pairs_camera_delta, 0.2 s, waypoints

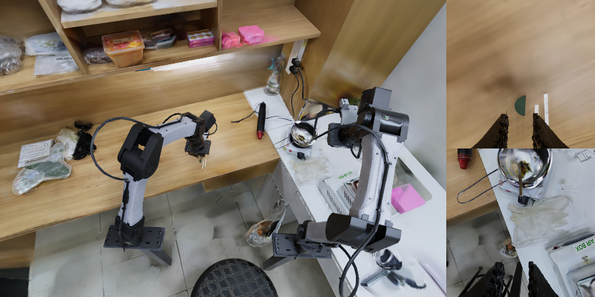R 355 -30 742, -2 10 100, 100 8 1, 20. L -104 32 1024, 1 50 87, 99 12 -8, 21. Camera 917, 3 -55 -84

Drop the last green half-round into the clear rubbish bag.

R: position x=+0 y=+0 z=+0 rotation rx=+0.1 ry=+0.1 rz=-0.1 grip=-1 | L: position x=-5 y=+22 z=+23 rotation rx=-3.7 ry=-2.2 rz=+1.4 grip=+1
